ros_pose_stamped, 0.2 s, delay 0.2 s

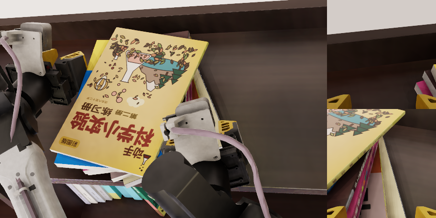R 376 208 449, 90 27 -34, 29 -96 1, 49. L 519 468 452, 92 -14 -36, -15 -99 0, 46. Camera 3 -4 1115, 50 33 -80, 17 -94 -29
right_pose: {position: {x: 0.3756, y: 0.2081, z: 0.4485}, orientation: {x: -0.809, y: -0.123, z: -0.570, w: 0.081}}
right_gripper: {position: 0.0491}
left_pose: {position: {x: 0.5195, y: 0.4675, z: 0.4517}, orientation: {x: 0.821, y: -0.060, z: 0.566, w: 0.041}}
left_gripper: {position: 0.0460}

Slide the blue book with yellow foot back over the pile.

right_pose: {position: {x: 0.3757, y: 0.2083, z: 0.4486}, orientation: {x: -0.808, y: -0.123, z: -0.570, w: 0.082}}
right_gripper: {position: 0.0499}
left_pose: {position: {x: 0.5285, y: 0.4571, z: 0.4535}, orientation: {x: 0.820, y: -0.057, z: 0.568, w: 0.044}}
left_gripper: {position: 0.0465}
